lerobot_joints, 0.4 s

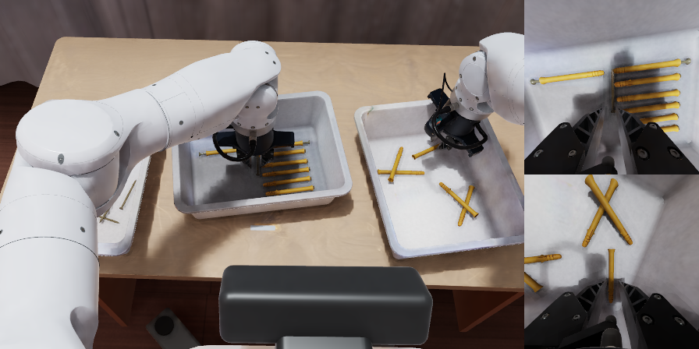R joints 3 -66 -69 -44 42 -25 40, 550 -314 29, 14 7 -99, 88 44 16, 17. L joints 13 -76 13 -57 -159 41 63, 490 50 26, 1 1 -100, 2 -100 -1, 16. Camera -10 32 835, 51 1 -86, 1 -100 0
{"right_j1.pos": 3.3, "right_j2.pos": -66.1, "right_j3.pos": -68.9, "right_j4.pos": -43.6, "right_j5.pos": 41.8, "right_j6.pos": -24.8, "right_j7.pos": 40.1, "right_grip.pos": 20, "left_j1.pos": 12.8, "left_j2.pos": -76.4, "left_j3.pos": 13.3, "left_j4.pos": -56.8, "left_j5.pos": -159.1, "left_j6.pos": 40.7, "left_j7.pos": 63.0, "left_grip.pos": 19}

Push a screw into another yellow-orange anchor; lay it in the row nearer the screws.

{"right_j1.pos": 1.2, "right_j2.pos": -66.5, "right_j3.pos": -68.8, "right_j4.pos": -41.9, "right_j5.pos": 41.8, "right_j6.pos": -25.2, "right_j7.pos": 38.8, "right_grip.pos": 0, "left_j1.pos": 14.8, "left_j2.pos": -77.0, "left_j3.pos": 11.9, "left_j4.pos": -55.0, "left_j5.pos": -157.1, "left_j6.pos": 41.3, "left_j7.pos": 61.9, "left_grip.pos": 0}
